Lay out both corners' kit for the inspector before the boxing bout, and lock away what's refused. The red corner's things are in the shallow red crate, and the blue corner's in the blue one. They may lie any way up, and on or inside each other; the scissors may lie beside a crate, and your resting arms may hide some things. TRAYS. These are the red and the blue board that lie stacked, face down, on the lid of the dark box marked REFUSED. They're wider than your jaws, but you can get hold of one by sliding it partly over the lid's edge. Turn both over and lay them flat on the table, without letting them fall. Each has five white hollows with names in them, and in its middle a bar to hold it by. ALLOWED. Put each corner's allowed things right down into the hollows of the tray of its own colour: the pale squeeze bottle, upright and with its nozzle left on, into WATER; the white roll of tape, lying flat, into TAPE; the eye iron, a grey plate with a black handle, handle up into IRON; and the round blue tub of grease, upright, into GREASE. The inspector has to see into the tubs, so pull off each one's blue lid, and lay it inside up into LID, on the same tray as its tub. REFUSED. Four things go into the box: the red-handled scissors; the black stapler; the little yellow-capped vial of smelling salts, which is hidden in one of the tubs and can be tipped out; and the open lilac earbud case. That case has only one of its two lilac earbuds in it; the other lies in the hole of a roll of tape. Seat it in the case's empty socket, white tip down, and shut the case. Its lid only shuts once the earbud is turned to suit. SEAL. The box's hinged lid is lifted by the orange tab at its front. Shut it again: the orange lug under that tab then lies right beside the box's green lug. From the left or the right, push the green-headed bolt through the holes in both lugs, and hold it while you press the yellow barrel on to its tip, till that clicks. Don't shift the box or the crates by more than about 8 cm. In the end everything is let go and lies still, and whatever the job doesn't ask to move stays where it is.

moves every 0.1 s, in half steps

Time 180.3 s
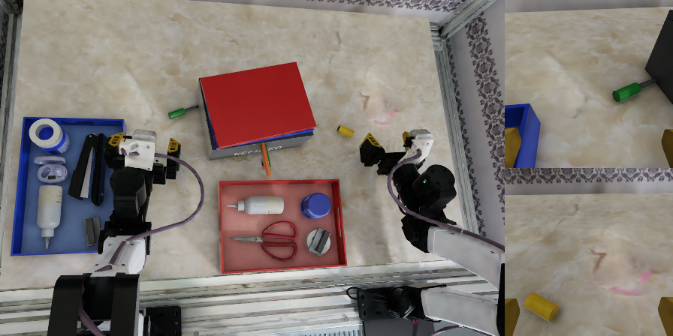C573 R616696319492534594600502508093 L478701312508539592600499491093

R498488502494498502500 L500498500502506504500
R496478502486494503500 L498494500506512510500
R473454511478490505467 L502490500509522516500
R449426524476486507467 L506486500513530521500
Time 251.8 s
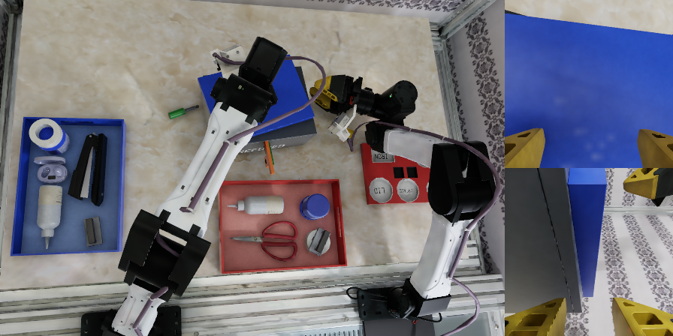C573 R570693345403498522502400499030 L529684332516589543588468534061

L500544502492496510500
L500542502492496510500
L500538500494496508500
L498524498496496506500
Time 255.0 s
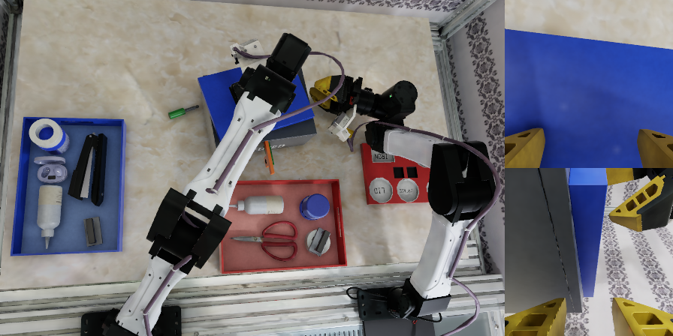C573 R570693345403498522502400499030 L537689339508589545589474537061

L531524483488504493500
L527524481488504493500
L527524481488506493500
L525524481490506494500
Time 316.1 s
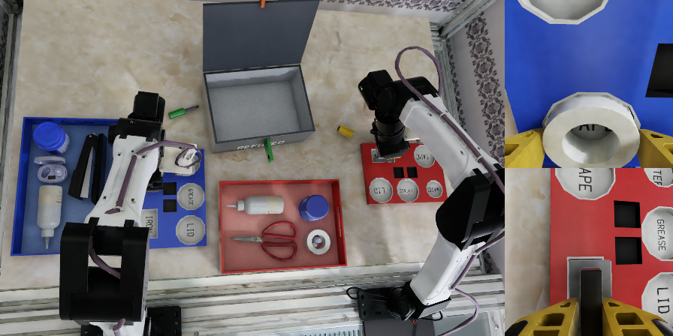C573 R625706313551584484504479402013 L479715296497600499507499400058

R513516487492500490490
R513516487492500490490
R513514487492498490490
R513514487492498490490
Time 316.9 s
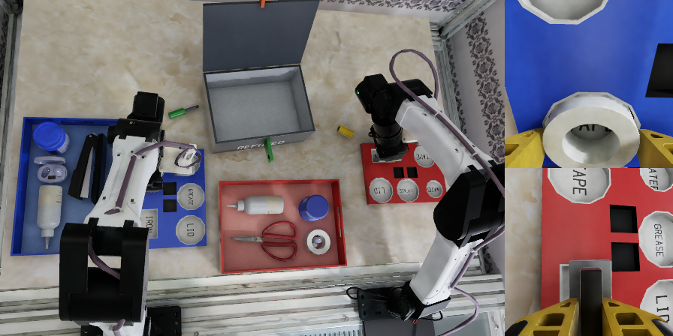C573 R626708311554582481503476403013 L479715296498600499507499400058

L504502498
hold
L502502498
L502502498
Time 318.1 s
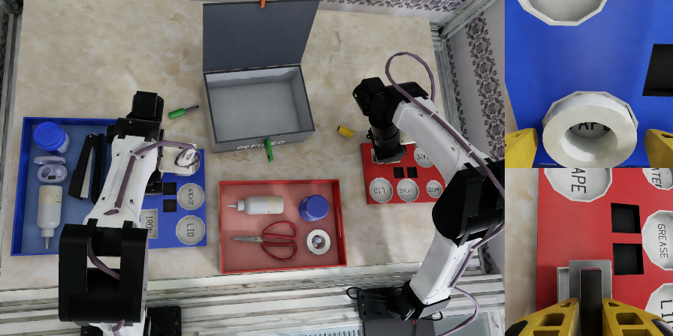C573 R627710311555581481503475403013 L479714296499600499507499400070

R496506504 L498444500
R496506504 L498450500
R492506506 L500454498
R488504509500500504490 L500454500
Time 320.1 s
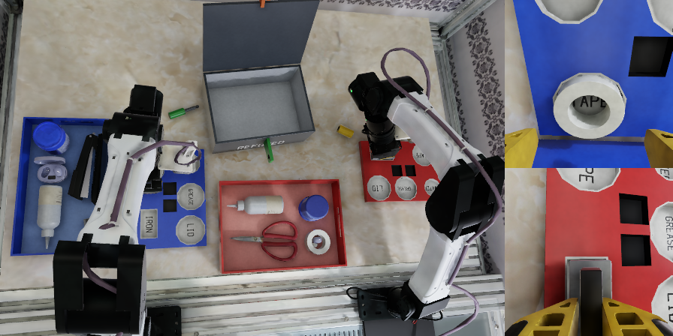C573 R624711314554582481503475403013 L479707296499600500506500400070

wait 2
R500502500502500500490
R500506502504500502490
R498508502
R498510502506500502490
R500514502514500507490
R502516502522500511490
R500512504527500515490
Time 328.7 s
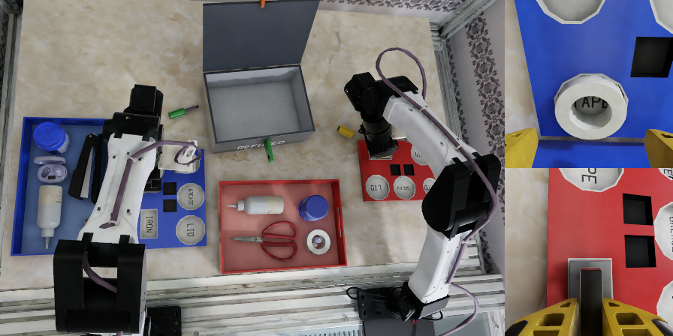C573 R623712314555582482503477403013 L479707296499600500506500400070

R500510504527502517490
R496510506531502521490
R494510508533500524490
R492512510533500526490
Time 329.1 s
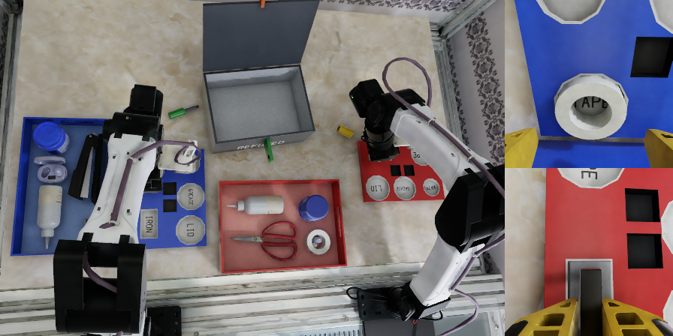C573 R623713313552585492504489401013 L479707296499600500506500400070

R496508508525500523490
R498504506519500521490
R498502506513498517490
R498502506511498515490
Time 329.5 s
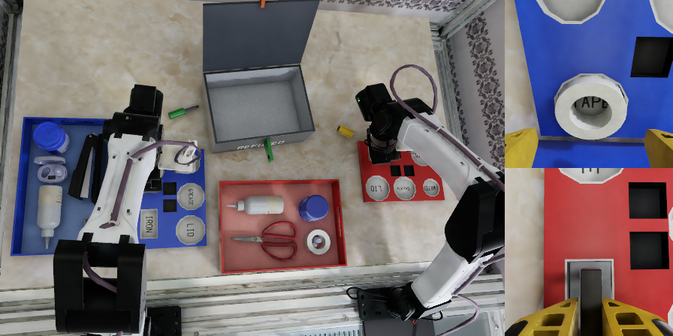C573 R624713313548588497504495400013 L479707296499600500506500400070

R498500508509498512490
R498500508507498512490
R498500506508498510490
R498500506508498510490
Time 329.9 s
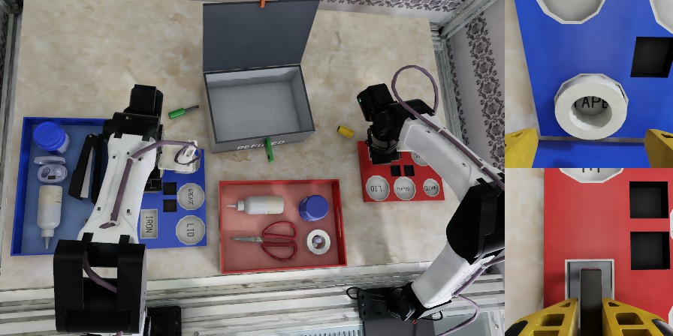C573 R624713313547588498504496400013 L479707296499600500506500400070

R498500508508500510490
R498500508506500508490
R496500508504500504490
R496502506
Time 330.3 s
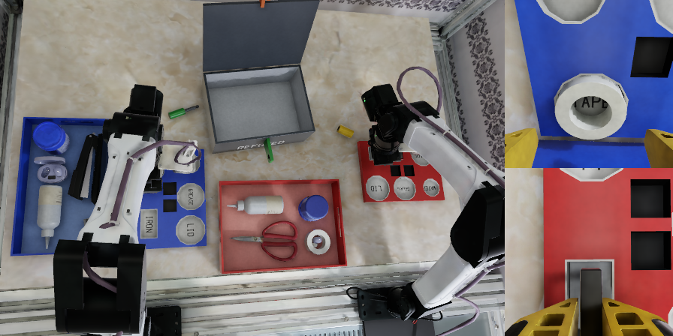C573 R624713313544590499504497400013 L479707296499600500506500400070

R498502506
R498502506
R496502506
R498502506502500500514 L500494500504494498500
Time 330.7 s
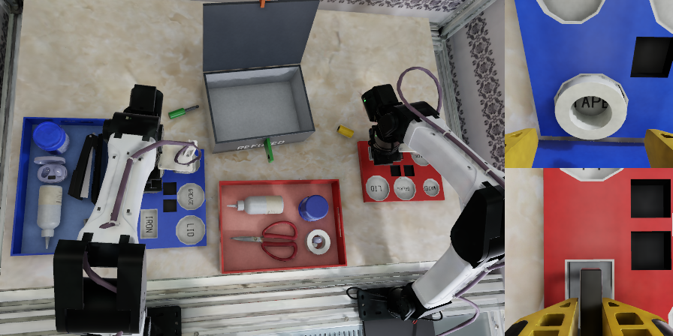C573 R624713313544590500504498400013 L479707296499600500506500400070

R498502506502500500512 L498488498506486496500
R490480506502498500510 L492476492514474493500
R486458493 L485466487521462489500
R484446491494492498500 L475456477527454487485
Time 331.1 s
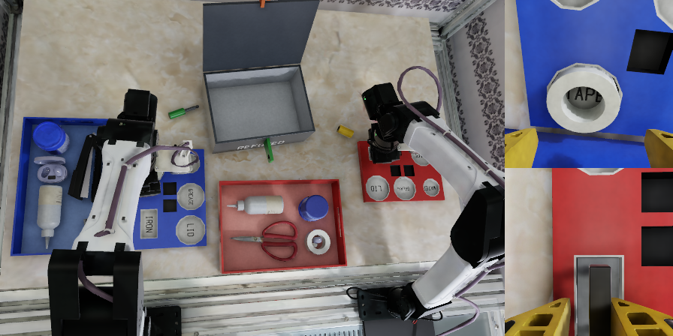C573 R623713315542591502504500400024 L478707295499600501514501401070

R486434491494488498500 L471450479531452485485
R487434487490474500500 L465454472533452485491
R487436483488462499500 L461462468531452483500
R485442477484452501500 L456466464531452483500
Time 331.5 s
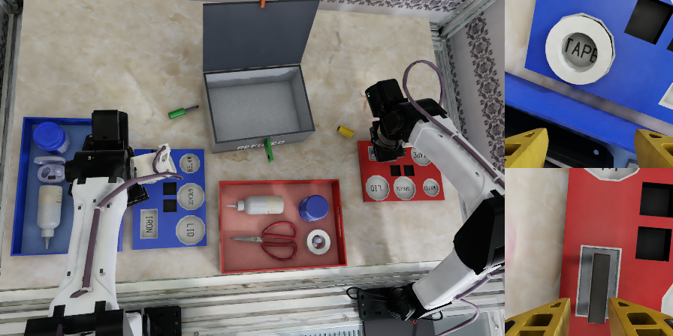C573 R621707315540591505516499401024 L469701287502599514541512410056

R483448469482448499500 L452468464533454483500
R480458457478444499540 L448472464533456485500
R478468449476444499540 L446474461535456486500
R484476457478458497523 L467478480527470489500
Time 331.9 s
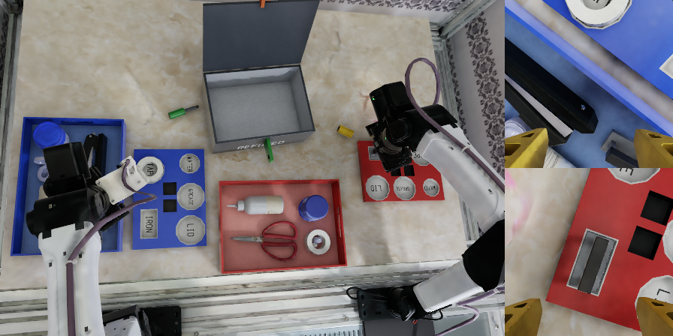C573 R617701312537592510540494409063 L459698278502597525563519425056

R480478455480460497500 L465482480529472489500
R478478451480458497500 L459484478529470489500
R482480453482466497500 L467488478526476491500
R478474451484462499500 L463484478528474493500
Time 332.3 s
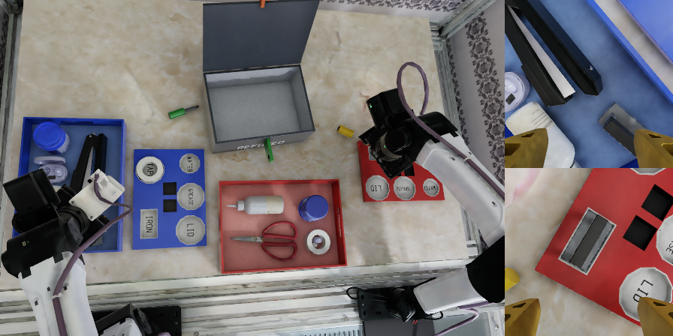C573 R613700308534593511556490418065 L451698272500595533576521438056

R476476445482458499500 L459484480532474491500
R469478433480450499500 L445490469535464490500
R461476430478448499500 L441490471534464492500
R461478428478446499500 L451494482536468494500
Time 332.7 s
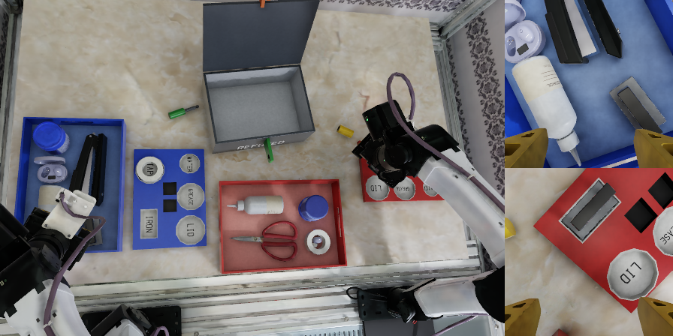C573 R608697301529595514574487434065 L442698264496591541589521460056

R461480426478446499500 L453494488536470496500
R464484420478448499500 L456498496538468498500
R464484420478448499500 L458498504538466500500
R462486420478448497500 L465500514538464500500
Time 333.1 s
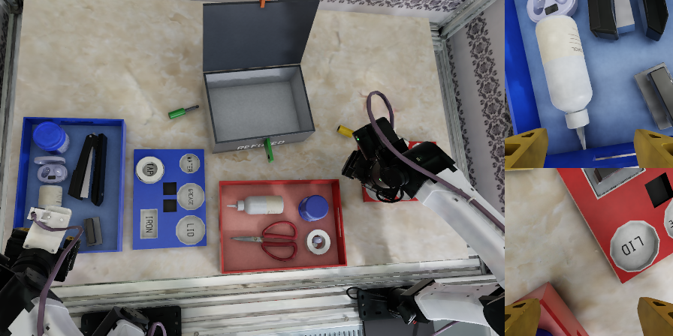C573 R600696291524596515589484457065 L435702259491587549596520481056

R464488420478448497500 L467498521538464500500
R464490420478448497500 L475492527536470502500
R466492418478448497500 L479488529532476503500
R468492420478448499500 L483480529526486507500
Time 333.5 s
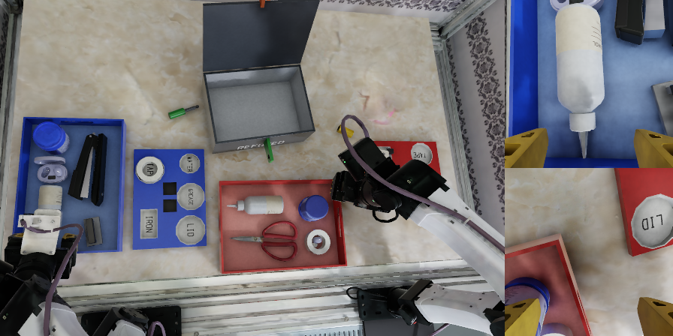C573 R592695282519597514597483484065 L433705259486583554598518498056

R470494421478448499500 L487476525522492509500
R471496425478450499500 L489476522518498509500
R471498427478450497500 L493480518516500509500
R473500429478448497500 L495482516514502507500
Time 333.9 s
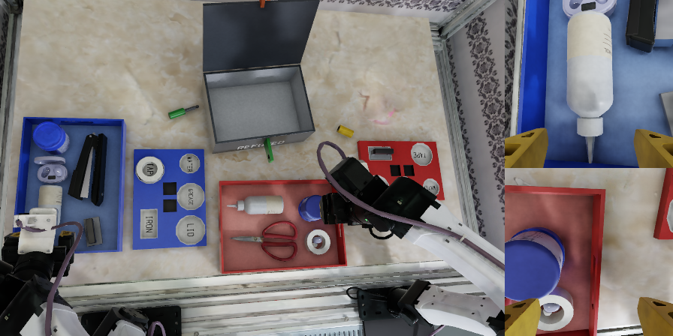C573 R585696273514598511598485512065 L432704260483581556598519502056

R477502429480448497500 L495482516514502507500
R481504433480448497500 L495484514512502507500
R483502437480448499500 L498488510510500504500
R484504445480448499500 L498494506
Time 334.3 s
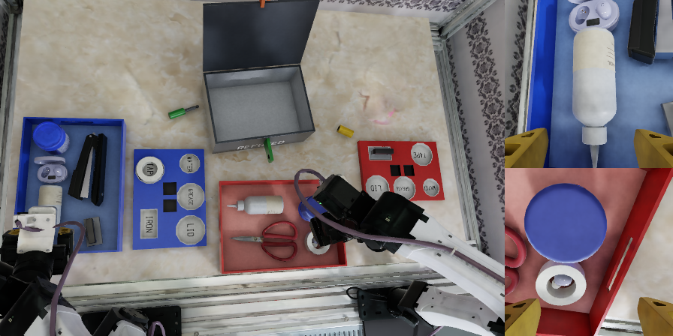C573 R580697265511599507593487535065 L431702262482578560598521502056

R488506449482450499500
R494504460486462499500
R496504466486464499500
R495504472488466499500
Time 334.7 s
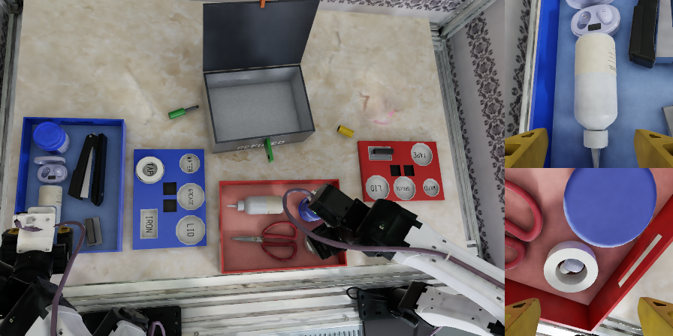C573 R578699260509600502582491556065 L431702263481577561598522503056

R493506474488466499500
R493510476488464499500
R495514478486464501500
R497516480486466499500
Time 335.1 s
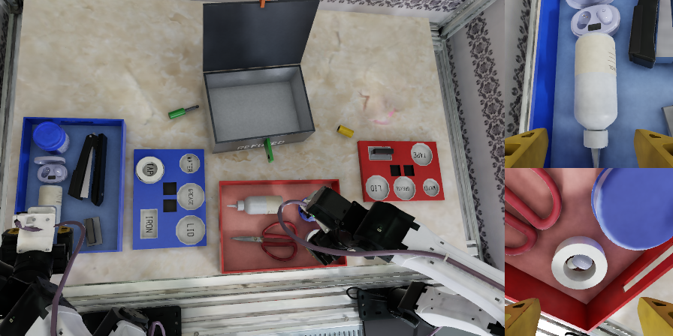C573 R577699258507600500572495569065 L431702263481577561598522503056

R501516482488470499500
R503516488488476497500
R505514488490484496500
R502510490492490496500
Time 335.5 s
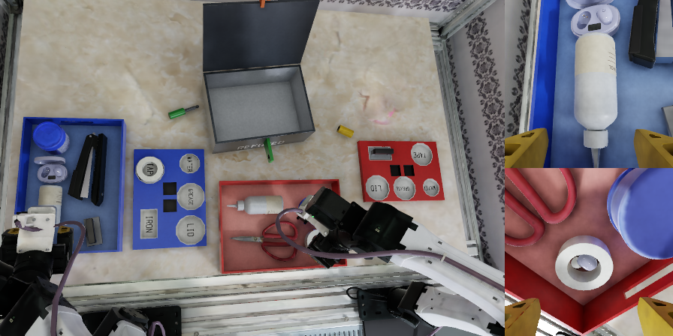C573 R577701257506600499564497576065 L431702263481577561598522503056

R502508490492494496500
R504508490492496494500
R505508488492498494500
R504508490492498494500
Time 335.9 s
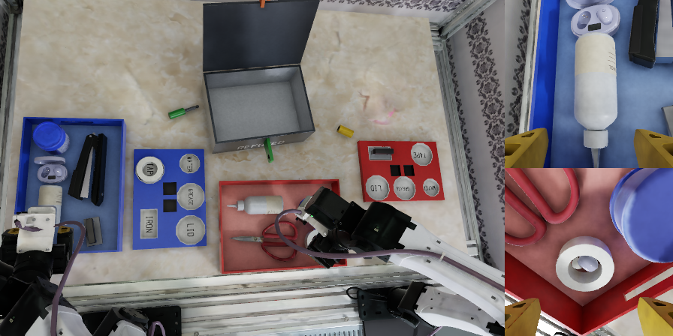C573 R577701257506600498563498578065 L431702263481577561598522503056

R506506490494500496500
R506502492
R504498494
R506498494
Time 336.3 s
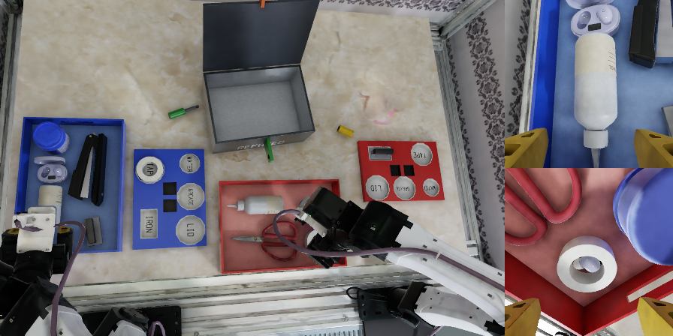C573 R577702256507600496562499578065 L431702263481577561598522503056

R506498494
R504498496
R504500498
hold
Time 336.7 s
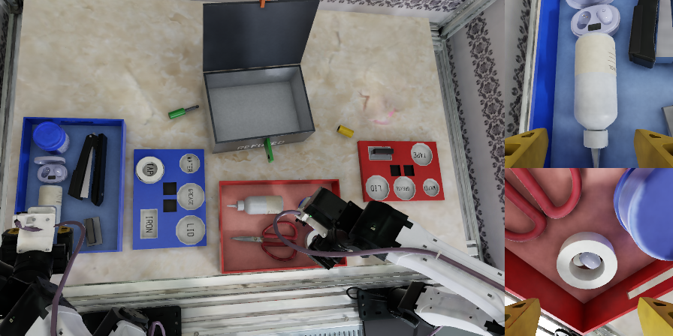C573 R577702256508600496562499578065 L431702263481577561598522503056

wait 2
R498516496 L500516506
R498532494 L499528514
R496542496 L497534520
R486542501 L489526524
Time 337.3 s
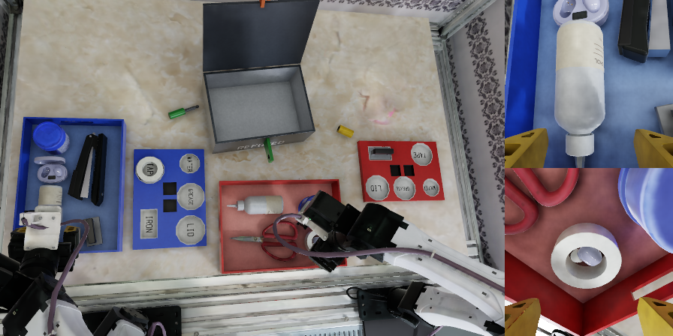C573 R580706254511599493562499578065 L433708263486579560599517501056

R480530507504500506500 L481508521504498510500
R480516509506500506500 L479496515504498510500
R482508509506502506500 L481490511504498510500
R484506507504502506500 L484492507502498508500
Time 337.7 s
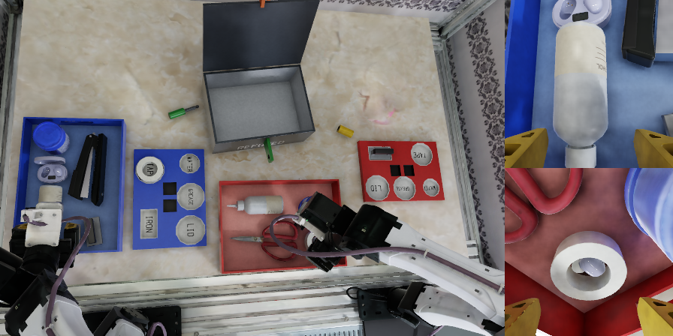C573 R579708254510599494562499579065 L432709265485578561598518501056

R486514507504502504500 L486498509502498508500
R486520505 L485506513502498508500
R490526506 L487510515502498506500
R490524504 L489514514
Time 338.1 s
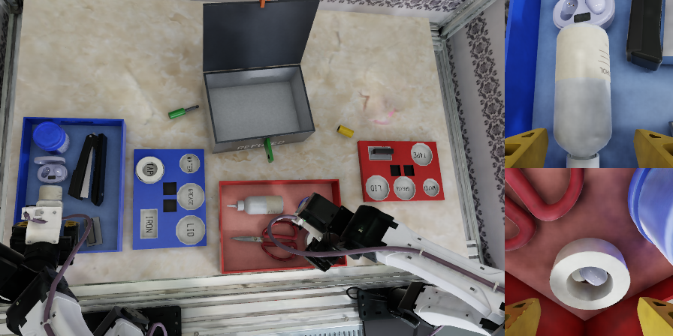C573 R579710254510599494562499578065 L432710266484578561598519501056

R490524506 L487512513
R490518506 L487506511502498506500
R490518506 L487506511502498506500
R492518506 L489506512502498506500
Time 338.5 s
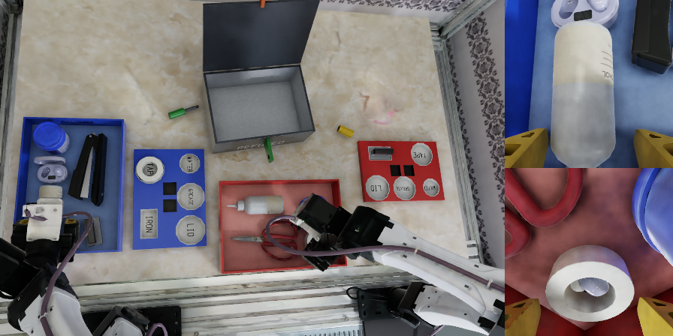C573 R579713254509599494562499578065 L431712267483578561598519502056

R492518504 L490508510
R492514504 L492504508
R494510504 L492498506
R496508502 L494498504
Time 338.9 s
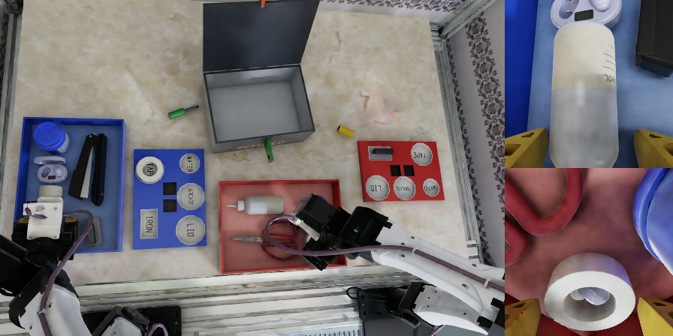C573 R578714255508600495562499578065 L430713268483578561598520502056

R496508500 L494498502
R496508500 L494498502
R498506500 L496498502
R498504500
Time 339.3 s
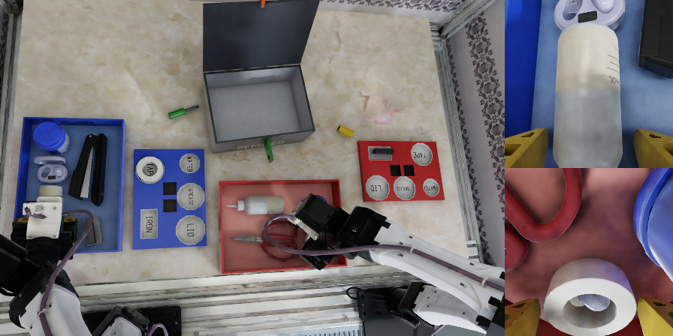C573 R578714255508600495563499578065 L430713268482577561598521502056

hold
hold
hold
hold
R500500498500498500460 L500500500500500500460
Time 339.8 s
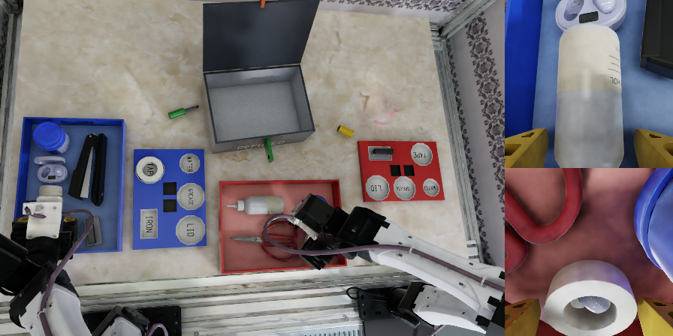C573 R577715255508600496563498578060 L430713268481577561598522503048

R500500498500498500460 L500500500500500500460
R502498500500500500460 L500500500500500500461
R502498500500500500460 L500500500500500500460
R502500500500500500460 L500500500500500500460
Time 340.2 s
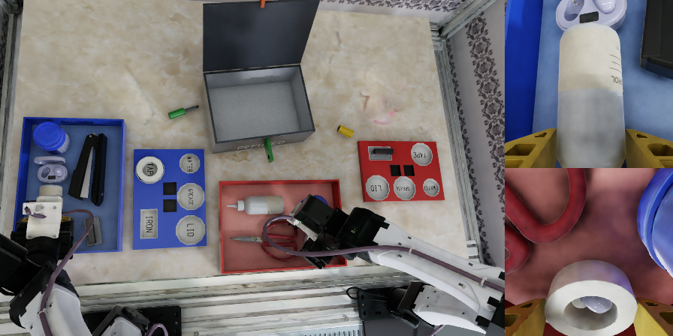C573 R577715255508600496562498578056 L430713268481577561598522503041

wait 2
R502478500 L500478500
R502456500 L500456500
R504420502 L500428500
R502386506500502502490 L498400502
R517380523500502502490 L498412504496496496490
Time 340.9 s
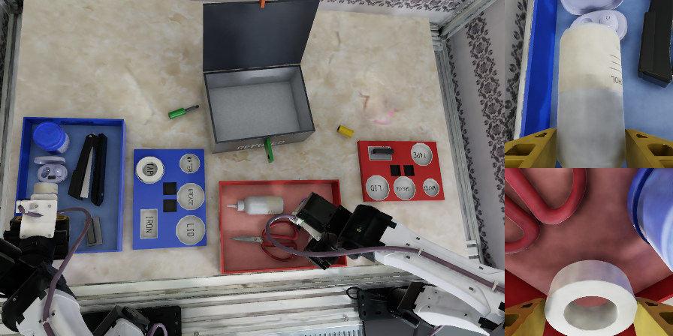C573 R577707255509599495562498578056 L429704269480576561597523503041

R541394532498500498490 L508440498489490487490
R566414535494500492490 L516468493483486481490
R553438522494496492490 L516484491485488483490
R555446529498492496490 L516480495485484483490
